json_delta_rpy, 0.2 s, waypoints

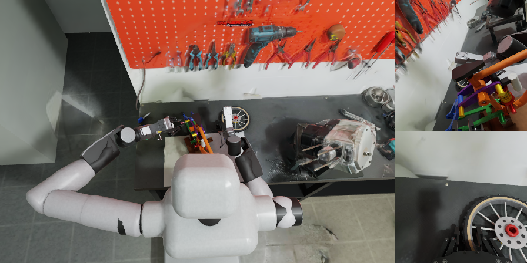R 545 -133 24, 82 7 -56, 8 -100 0, 30. L 436 91 205, 46 -78 -43, -86 -26 -44, 20. Camera -117 42 1152, 47 -3 -88, -5 -100 1

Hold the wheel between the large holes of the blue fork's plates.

{"right": {"position": {"x": 2.7, "y": 1.0, "z": -0.9}, "rotation": {"roll": 0.0, "pitch": -0.2, "yaw": 0.4}, "grip": 0.03}, "left": {"position": {"x": -0.5, "y": -0.6, "z": 0.1}, "rotation": {"roll": -0.3, "pitch": 0.3, "yaw": 0.2}, "grip": 0.30}}
